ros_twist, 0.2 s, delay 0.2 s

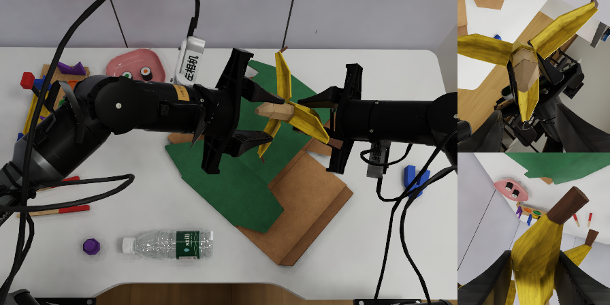R 305 -127 275, 36 72 -59, -93 20 -31, 37. L 262 -58 354, 21 -82 -53, 70 -26 67, 50. Camera -5 2 856, 39 -1 -92, 0 -100 1

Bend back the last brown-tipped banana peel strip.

right_twist: {linear: {x: -0.012, y: -0.014, z: 0.007}, angular: {x: 0.06, y: -0.12, z: -0.01}}
right_gripper: {position: 0.000}
left_twist: {linear: {x: 0.004, y: 0.005, z: -0.014}, angular: {x: -0.28, y: 0.31, z: 0.00}}
left_gripper: {position: 0.050}
